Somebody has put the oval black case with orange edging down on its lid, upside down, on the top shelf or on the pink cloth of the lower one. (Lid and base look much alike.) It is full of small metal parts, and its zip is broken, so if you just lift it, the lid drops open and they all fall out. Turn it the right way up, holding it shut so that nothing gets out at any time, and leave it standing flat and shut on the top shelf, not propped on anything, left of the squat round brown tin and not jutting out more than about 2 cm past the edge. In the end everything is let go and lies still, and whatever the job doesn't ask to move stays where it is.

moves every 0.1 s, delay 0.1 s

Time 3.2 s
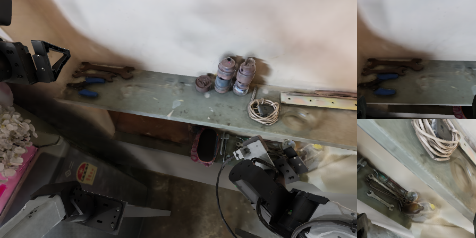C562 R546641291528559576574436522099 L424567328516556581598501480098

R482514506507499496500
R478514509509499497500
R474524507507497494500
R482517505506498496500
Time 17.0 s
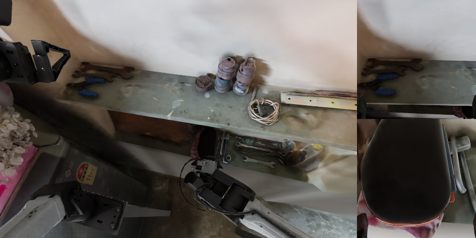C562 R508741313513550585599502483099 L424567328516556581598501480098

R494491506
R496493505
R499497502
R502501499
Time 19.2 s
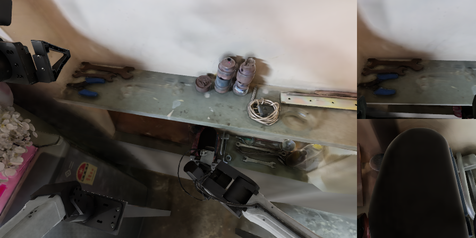C562 R507737323514550586598505481099 L424567328516556581598501480098

R502510495498498499495
R503510494498498499493
R503510494498498499495
R503509495
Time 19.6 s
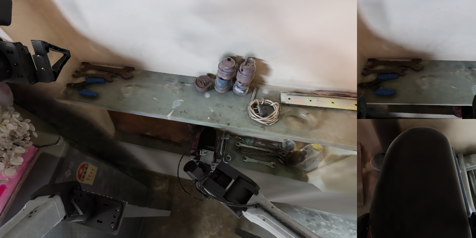C562 R507738323513550585598504482090 L424567328516556581598501480098

R501505497
R502503498
R502502498
R502502498499500499495
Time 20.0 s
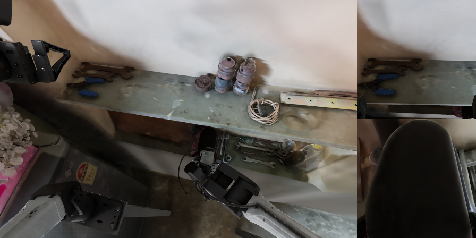C562 R507739322513551585598504483090 L424567328516556581598501480098

R502502498500500499495
R502501498500501499495
R503501497
R502501494
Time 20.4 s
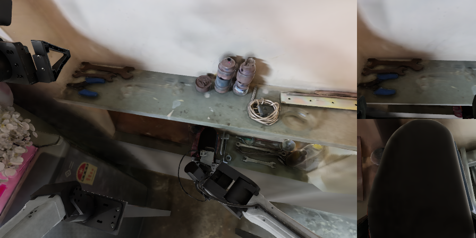C562 R507739322512551585599505483085 L424567328516556581598501480098

R501501491
R500500486
R500500481
R500501483
R497501483
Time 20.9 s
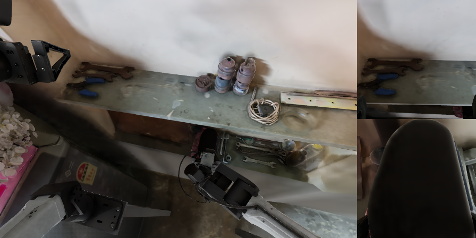C562 R507739320513550586598505482085 L424567328516556581598501480098

R495500484
R494500483
R493500485497499499500
R492500487497499499500
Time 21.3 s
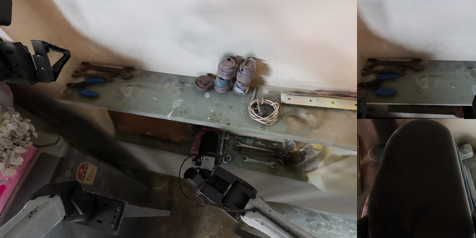C562 R508739317514549586598505481085 L424567328516556581598501480098

R491499487497498499500
R490499486497498499500
R490499486497498499500
R489499490497498499500
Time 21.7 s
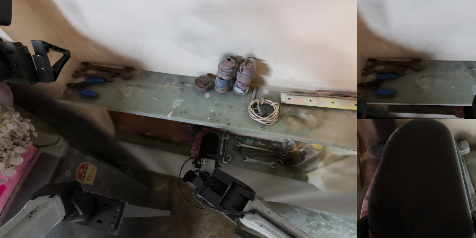C562 R508740314515549586598505480085 L424567328516556581598501480098

R490498493497498499500
R490498494497498500500
R490498495497498500500
R490497496497498500500
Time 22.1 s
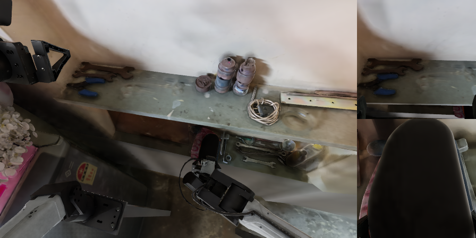C562 R508740313516549586598504480085 L424567328516556581598501480098

R490498497497497500500
R491498498498498500500
R492498500
R493498501
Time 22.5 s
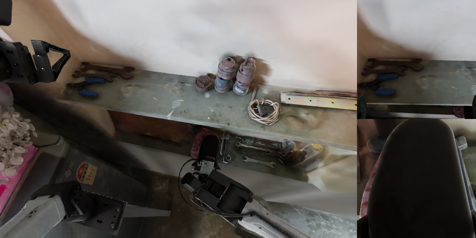C562 R507740312516551585598502480085 L424567328516556581598501480098

R493498502
R493498502
R494497502
R494497503
R495497503
R495497503
R495497503
R495497503
R495497503
R495497503
R496497503
R496497503
R496497503
R496497503
R496497502
R496497502
R496497502
R497498502
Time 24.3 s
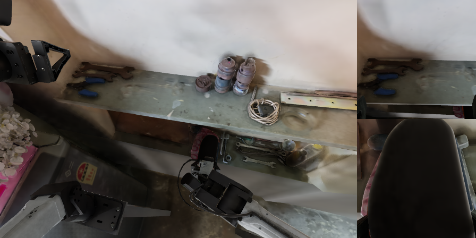C562 R507740311516551584598501481085 L424567328516556581598501480098

R498498502
R498498502
R499498502
R499498502
R500498502
R500498502
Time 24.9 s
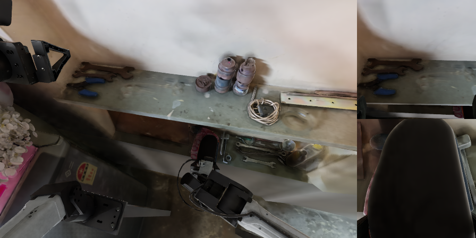C562 R506740311515552584598502482085 L424567328516556581598501480098

R500498501
hold
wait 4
R502499501
R502499501
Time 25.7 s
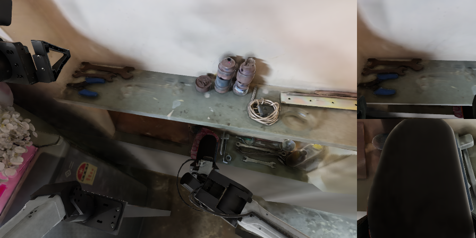C562 R505740312514552584598503482085 L424567328516556581598501480098

R503499501
R503500501
R503499501
R503500501501501500508
R504500500501501500508
R504500499501501499511
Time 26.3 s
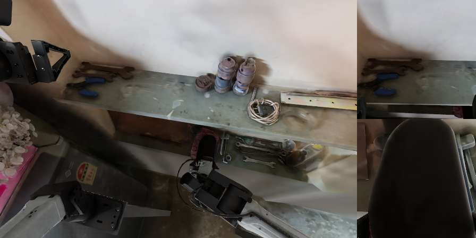C562 R504739312513551585598505483092 L424567328516556581598501480098

R507502496500501498506
R506503489500500497500
R507504481500499496500
R506505473499495490500
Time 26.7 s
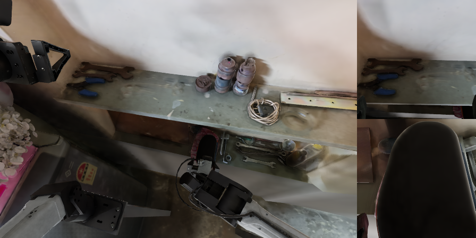C562 R503738312512550586598506483098 L424567328516556581598501480098

R505507469499491484500
R508507477497484468500
R511507486495477453500
R516507492493472442500
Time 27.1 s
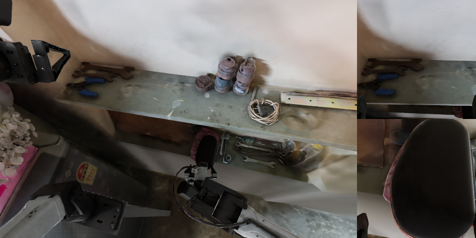C562 R500738305508549587600492495098 L424567328516556581598501480098

R519508494493470436500
R519508494493468433500
R518507495492467432500
R519508494492468433500
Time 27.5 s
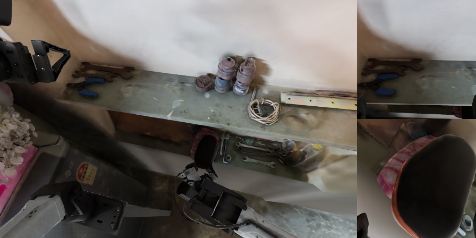C562 R499738305508549587578443525098 L424567328516556581598501480098

R519509494492469434500
R519510502494475446500
R518511511495482458500
R518512517496489473500
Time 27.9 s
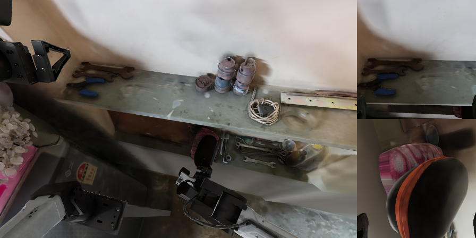C562 R498737307507548588524414545098 L424567328516556581598501480098

R522515517496495482500
R528522509495497487500
R531526501494498488500
R534528498494500490500
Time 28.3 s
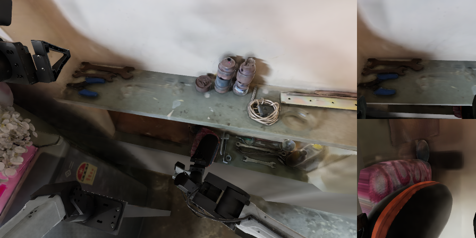C562 R495734315505546589516412544098 L424567328516556581598501480098

R536528498495501490500
R536528498495502491500
R537528498495503491500
R538528498495503491500
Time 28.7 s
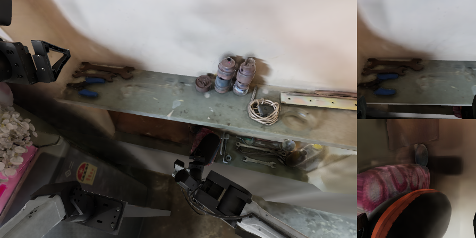C562 R494734318504545589515412544098 L424567328516556581598501480098

R538528495494503491500
R538529492494503491500
R537529489494503491500
R537529488494503491500
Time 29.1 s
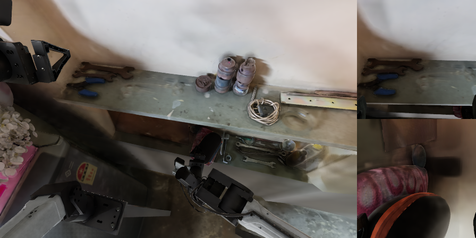C562 R494734320504545589515412544098 L424567328516556581598501480098

R537529488494503491500
R537529488494503491500
R535527488495503491500
R531523489495503491500
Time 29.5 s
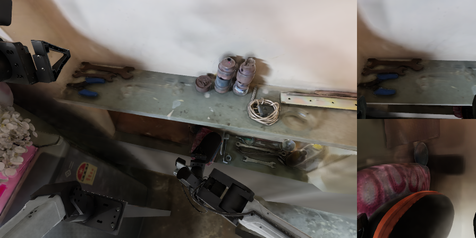C562 R498737319506547588513412546098 L424567328516556581598501480098

R521515491497502493500
R505504495499500497500
R496497499
R494496500
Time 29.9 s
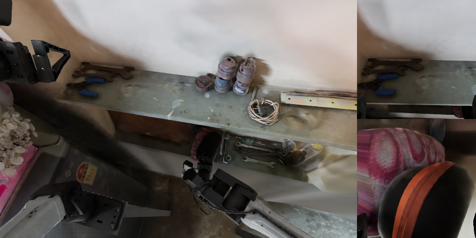C562 R505742317511550586508413549098 L424567328516556581598501480098

R493496500
R493496500
R493496501
R494496502
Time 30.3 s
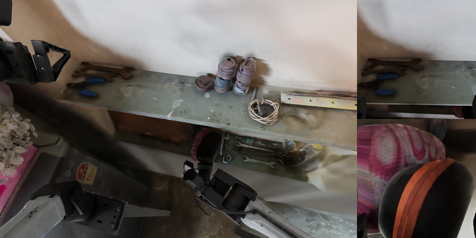C562 R506742316512550586507413549098 L424567328516556581598501480098

R494496503
R494496503
R494496503
R493495495499504502500
R492494487497508502500
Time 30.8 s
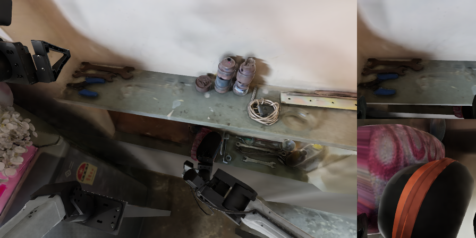C562 R506742316512549586508413549098 L424567328516556581598501480098

R488493479494513503500
R482490477493517505500
R486490485495515504500
R490491488495518505500
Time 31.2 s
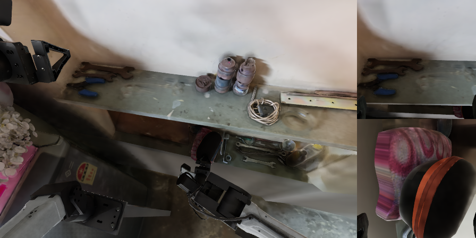C562 R501741309519555582516416552098 L424567328516556581598501480098

R495493488494520505500
R500495490500528519500
R501494492508535533500
R504496494514540544500
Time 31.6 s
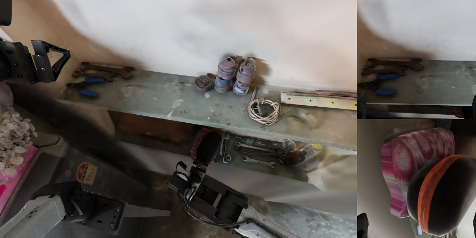C562 R499740307527559576541421546098 L424567328516556581598501480098

R503495497517543550500
R499494500520545554500
R498493501521546556500
R497493502522546557500
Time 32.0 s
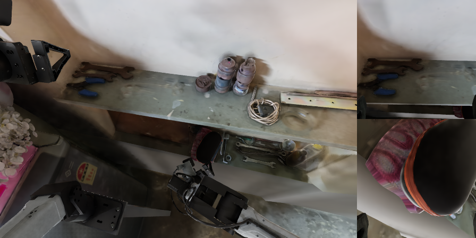C562 R501741306529559575586449507098 L424567328516556581598501480098

R496493502522546557500
R496494508515537543500
R495495512509528529500
R495496514503520518500
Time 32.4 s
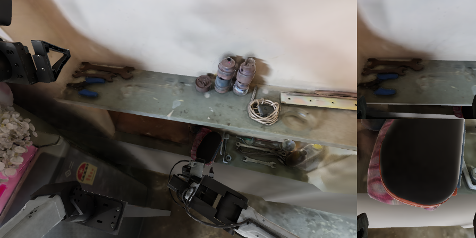C562 R500740307529559575595490471098 L424567328516556581598501480098

R502501508499513510500
R518511500495509502500
R527517495493506497500
R524516496493505496500
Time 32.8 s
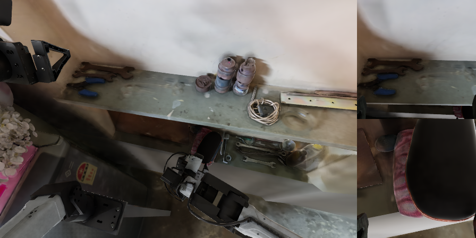C562 R495736312529561574591507459098 L424567328516556581598501480098

R520514499494504497500
R516511499494503498500
R515510497495502497500
R514510495495502497500
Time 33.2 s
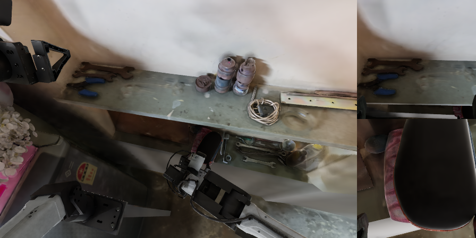C562 R498737314531562572590507456098 L424567328516556581598501480098

R512510494495501497500
R512510494495501497500
R512509494495501497500
R512509494496501497500
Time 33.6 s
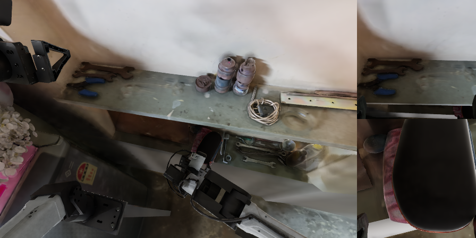C562 R498738314531562572590507456098 L424567328516556581598501480098

R511508494496501497500
R509507495497501497500
R506505496
R502501499
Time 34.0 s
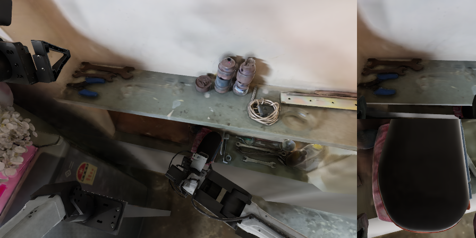C562 R501740312533564570589503455098 L424567328516556581598501480098

R499498501
R497497502
R497498502
R497498502
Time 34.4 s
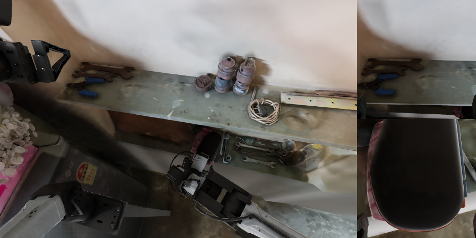C562 R501740312534564569589502455098 L424567328516556581598501480098

R497498502
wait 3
R504500506
R507500511
R510501515
